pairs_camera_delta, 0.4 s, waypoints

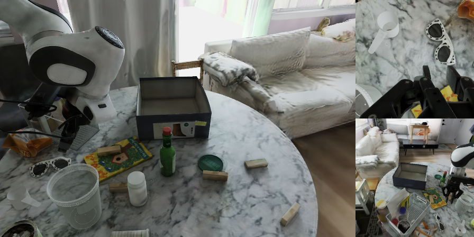R -317 73 645, -52 70 49, -8 -61 79, 30. Camera 576, 2 -81 -58

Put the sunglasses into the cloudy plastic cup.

position x=-9 y=+21 z=+68 rotation rx=-2.3 ry=+3.6 rz=+20.9
